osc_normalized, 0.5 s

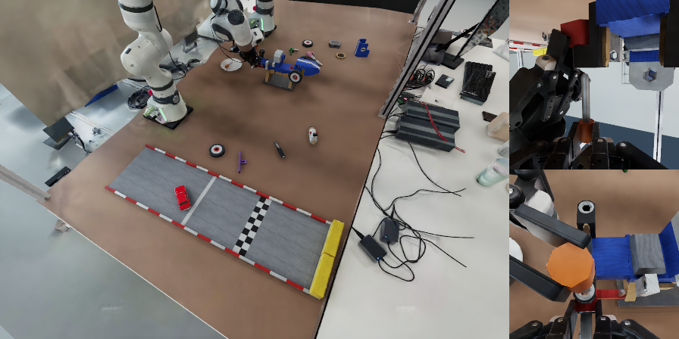R 238 -67 119, -3 48 -88, 100 7 1, 24. L 229 -42 216, 90 -43 0, 43 90 1, 18. Camera 846 -1128 869, -28 48 -83, 87 49 -2

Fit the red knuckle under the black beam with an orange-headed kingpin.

[0.000, 0.000, 0.000, 0.000, 0.000, 0.000, 1.00, -0.004, 0.014, -0.035, 0.010, 0.032, 0.002, 1.00]
